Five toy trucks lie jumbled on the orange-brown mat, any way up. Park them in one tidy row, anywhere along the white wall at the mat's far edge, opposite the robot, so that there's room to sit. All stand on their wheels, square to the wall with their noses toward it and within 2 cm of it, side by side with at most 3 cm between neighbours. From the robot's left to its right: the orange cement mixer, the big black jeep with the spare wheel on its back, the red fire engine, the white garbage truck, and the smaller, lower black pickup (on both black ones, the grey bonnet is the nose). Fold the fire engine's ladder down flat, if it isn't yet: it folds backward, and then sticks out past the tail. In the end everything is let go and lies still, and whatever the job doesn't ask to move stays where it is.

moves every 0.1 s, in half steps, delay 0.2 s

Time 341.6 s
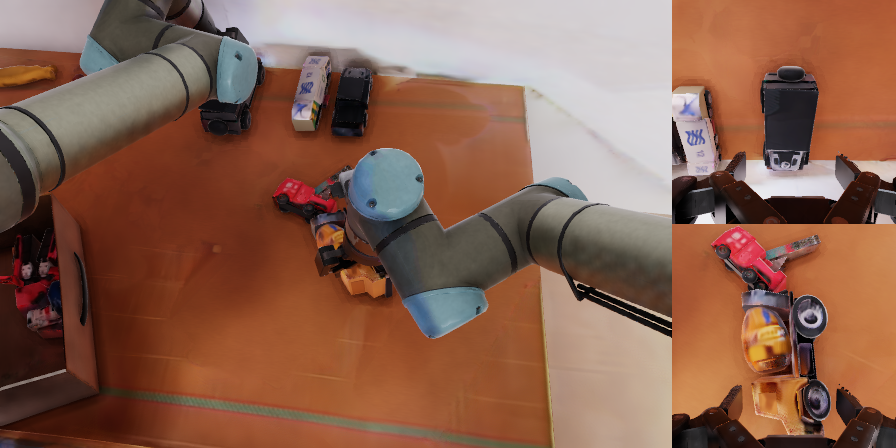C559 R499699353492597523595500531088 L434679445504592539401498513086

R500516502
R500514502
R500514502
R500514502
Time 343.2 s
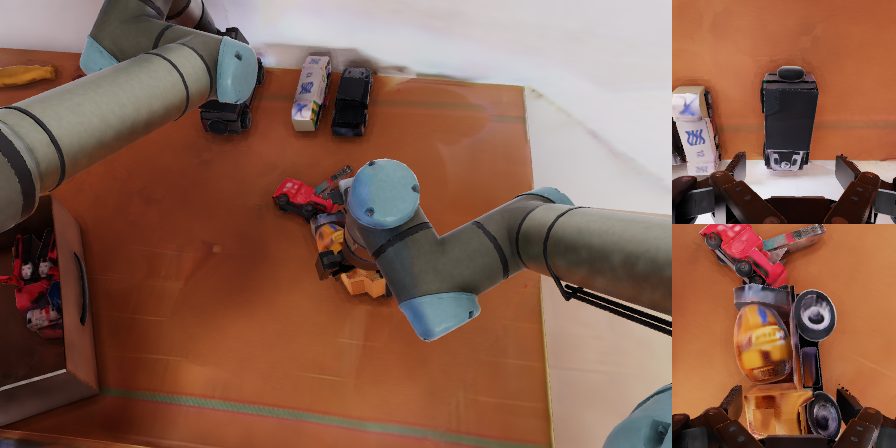C559 R498705355492597523595500531088 L434679445504592539401498513086

R502508500
R502508500
R502508500
R500506500
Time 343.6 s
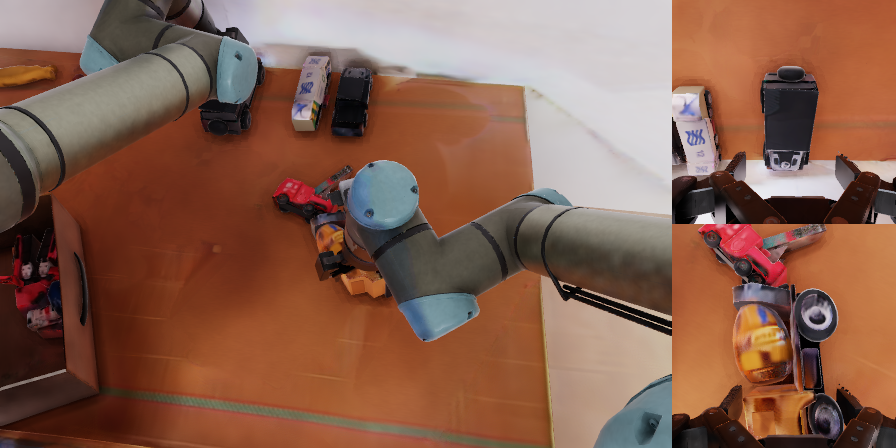C559 R498706355492597523595500531088 L434679445504592539401498513086

R500504500
hold
hold
hold
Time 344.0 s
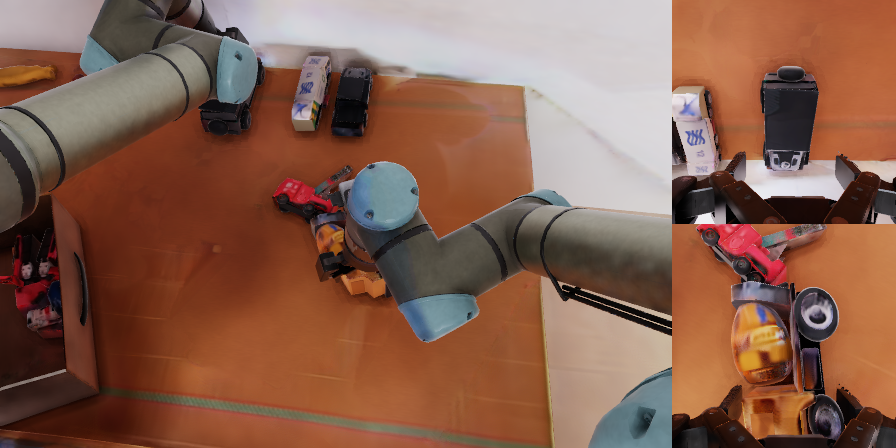C559 R498707355492597523595500531088 L434679445504592539401498513086

R500502500502500500460
R500502500502500500460
R502502498500502500460
R499502496498500500460
R501502496498500500460
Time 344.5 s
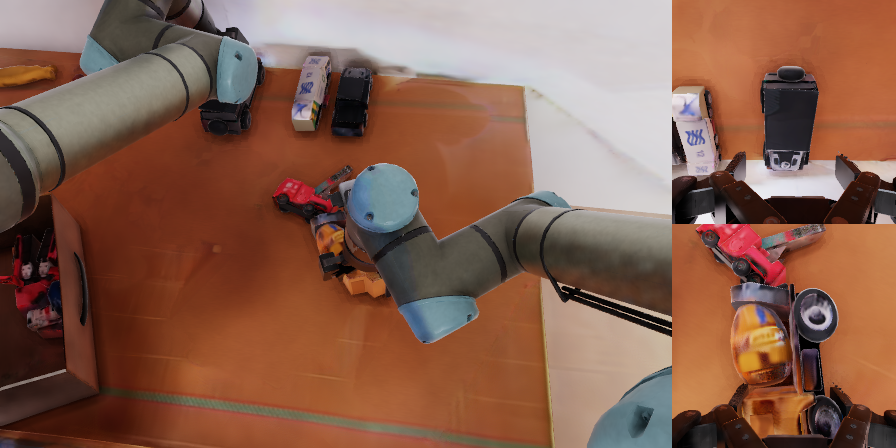C559 R498707356492597524595500531078 L434679445504592539401498513086

R502502498500500498460
hold
hold
hold
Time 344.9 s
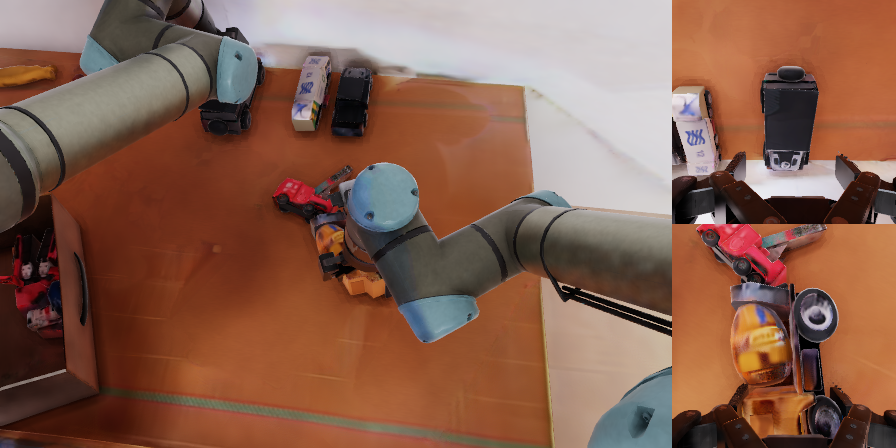C559 R498707355492597524595500530078 L434679445504592539401498513086

hold
R500462500
R500422500
R507392511496496509490
R512394518490494519490
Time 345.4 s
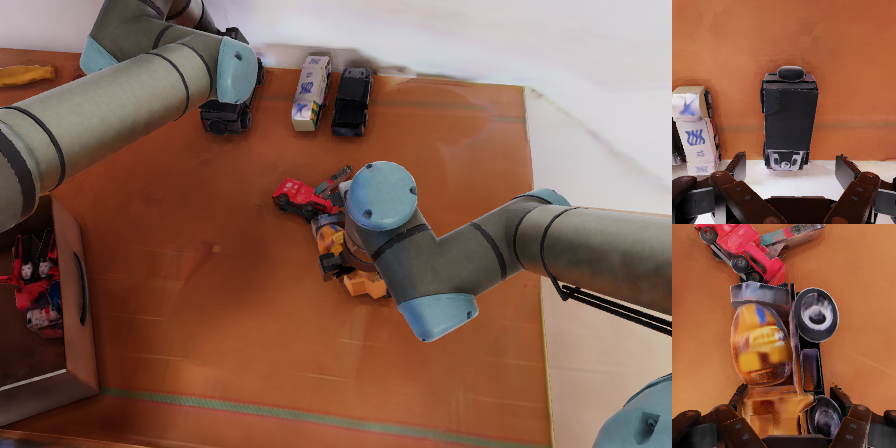C559 R498704355493597523595500530078 L434679445504592539401498513086

R522402526483492526490
R523404528484492528490
R525408529482490531490
R525406529482490531490
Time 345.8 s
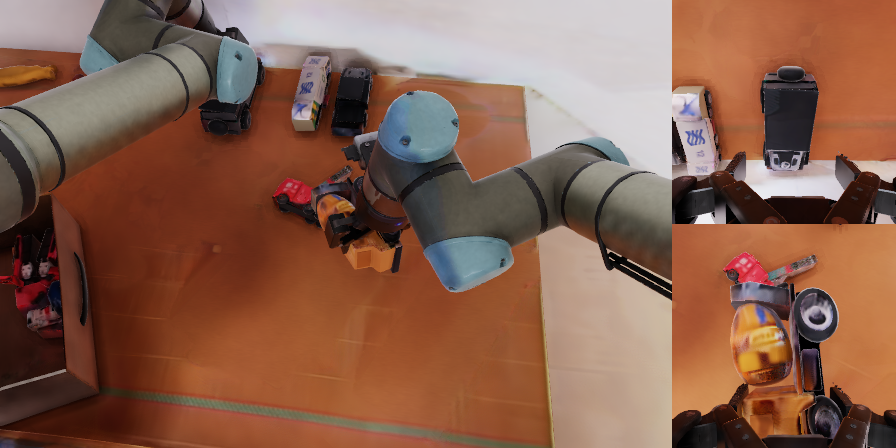C559 R501686358481597515593513533078 L434679445504592539401498513086

R525406529482490529490
R527406531482490529490
R517440521490494519490
R508472510498498509490
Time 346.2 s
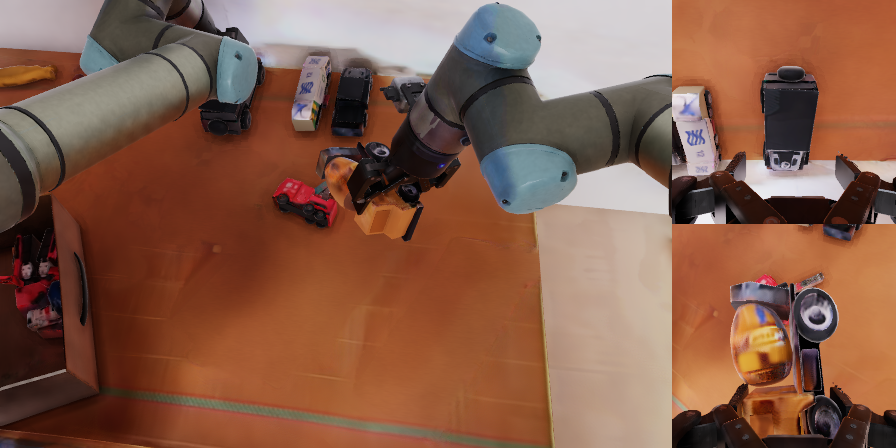C559 R506670363463593501587534536078 L434679445504592539401498513086

hold
hold
hold
hold
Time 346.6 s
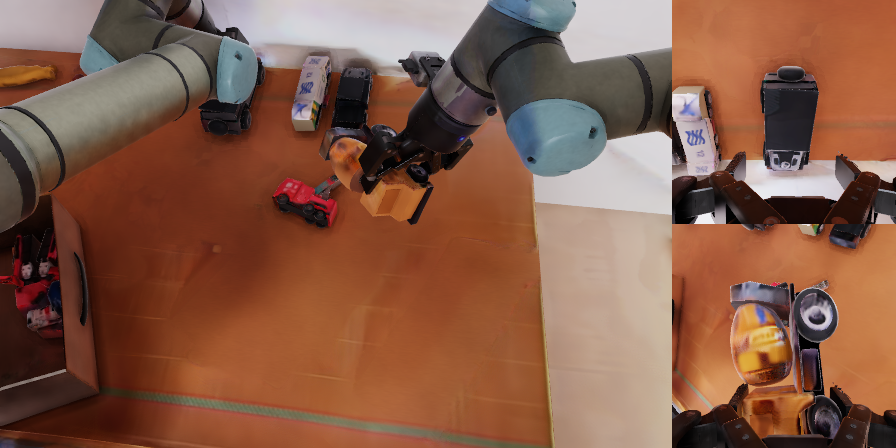C559 R507664365457590498584541536078 L434679445504592539401498513086

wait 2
L505500497500498498500
L523502493502496489500
L547504483503492479500
L570506476505488466500
L590504463502484456500
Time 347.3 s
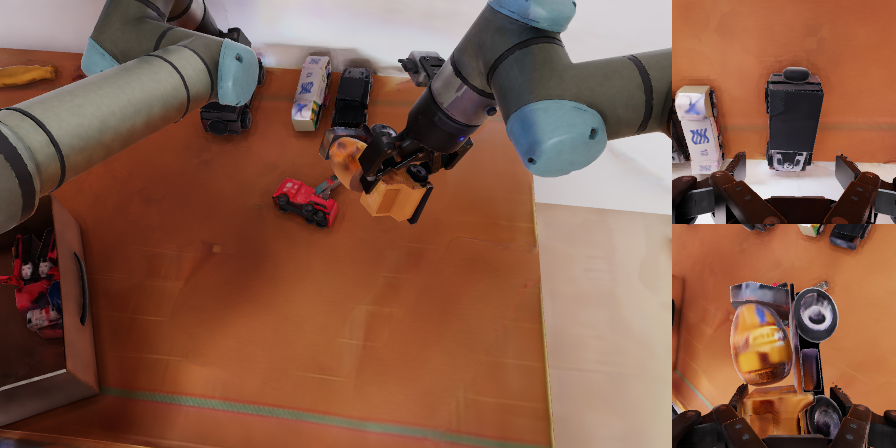C559 R507664364457590498584541536078 L436679444507592540401502512086

L606500452503484448500
L617492435499484441500
L621486419496486437500
L619476401489488433500
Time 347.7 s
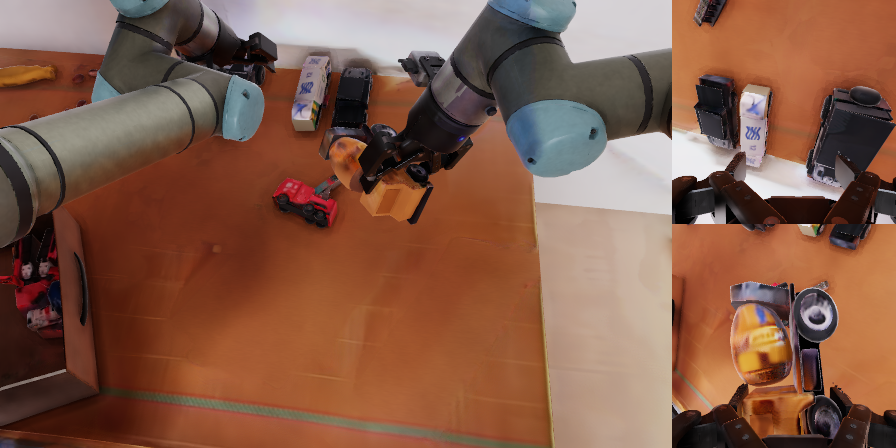C559 R507664364457590498584541536078 L453680436528586543405530503086

L614468386485492434500
L602458372481496435500
L592454362480502437500
L576452356477506442500
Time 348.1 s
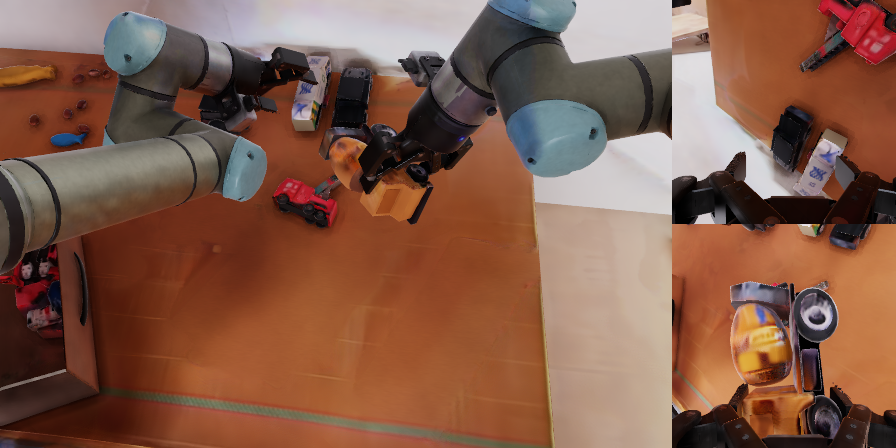C559 R507664364457590498584541536078 L475675418558570541425566493086

L561452353474508448500
L544454359476510456500
L533458372477512462500
L521466391481512469500
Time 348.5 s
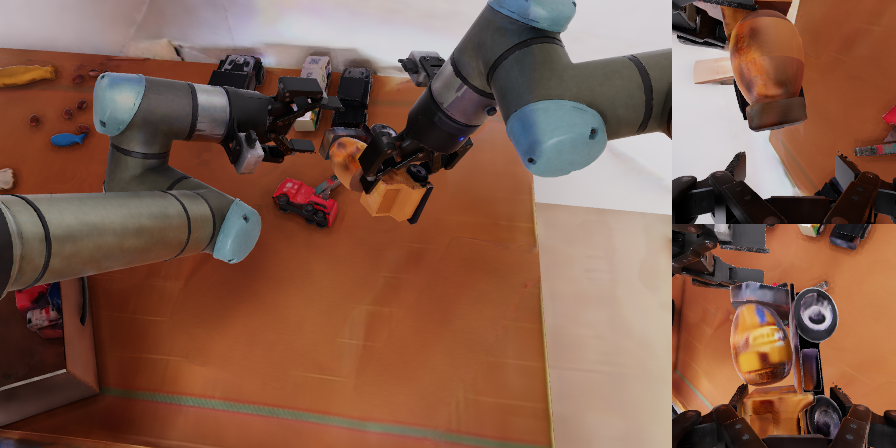C559 R507664364457590498584541536078 L488666392581550529453586483086

L512474415485510479500
L505484448491506488500
L501492477495502495500
L501498496
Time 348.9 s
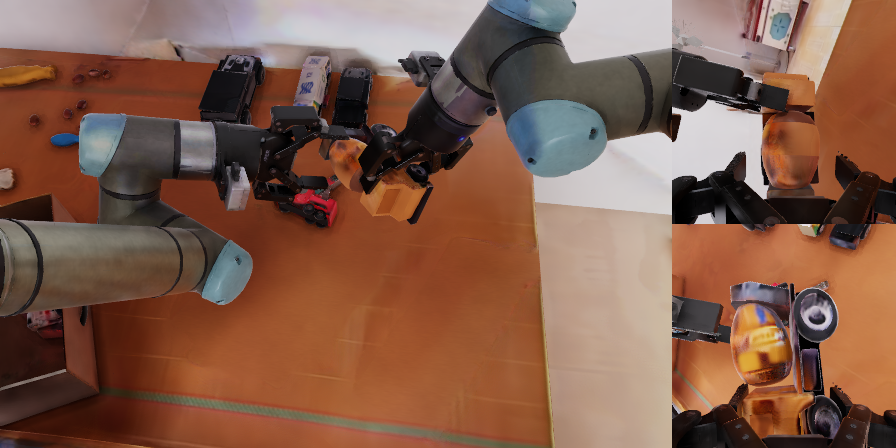C559 R507664364457590498584541536078 L492661373591537519467591476086

hold
hold
hold
L507504503
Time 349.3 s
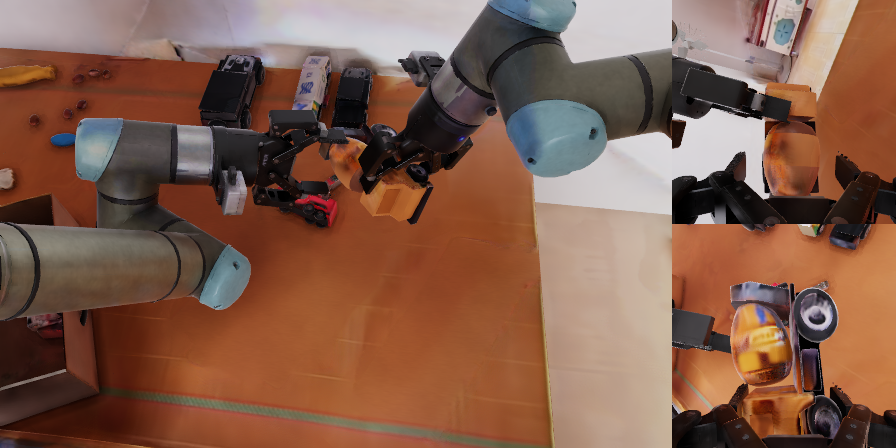C559 R507664364457590498584541536078 L492660371591536517469591474086

L513508503
L519510502
L517508502502500500500
L515506503
L511506504
L511506502
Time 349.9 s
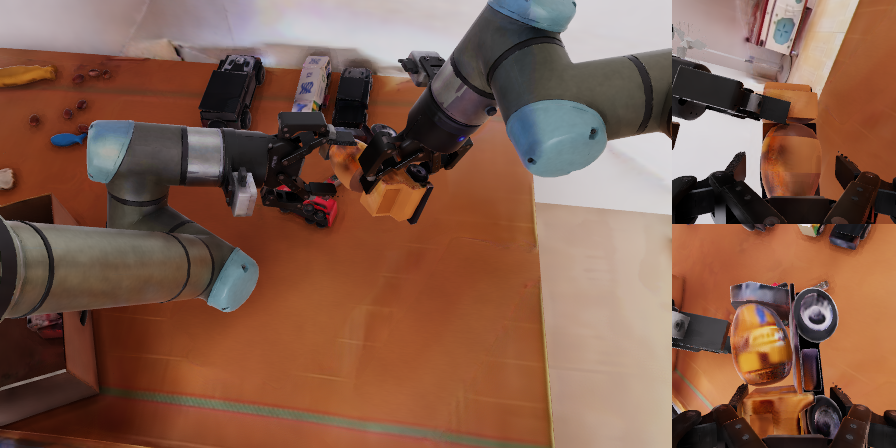C559 R507664364457590498584541536078 L495661372591536518469591475086

L511506502
L511504502
L509504502
L507502503
